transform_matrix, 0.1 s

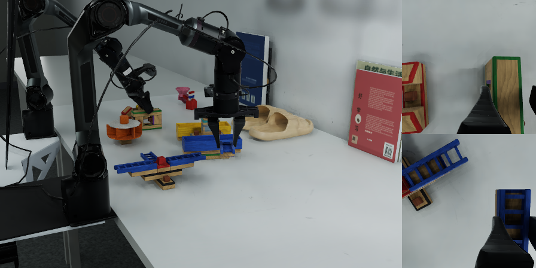R 309 -320 119, 12 12 -99, 88 -47 5, 31. L 318 209 73, 50 -3 -86, -6 -100 -1, 47. Camera -200 -1169 451, 44 84 -30, 89 -46 1
right matrix: 0.459 0.881 0.115 0.309 0.874 -0.471 0.117 -0.320 0.158 0.047 -0.986 0.119; gripper: 0.031
left matrix: 0.862 -0.062 0.502 0.318 -0.057 -0.998 -0.026 0.209 0.503 -0.006 -0.864 0.073; gripper: 0.047

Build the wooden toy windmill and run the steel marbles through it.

right matrix: 0.331 0.935 0.129 0.278 0.923 -0.349 0.160 -0.308 0.195 0.066 -0.979 0.129; gripper: 0.000
left gripper: 0.048
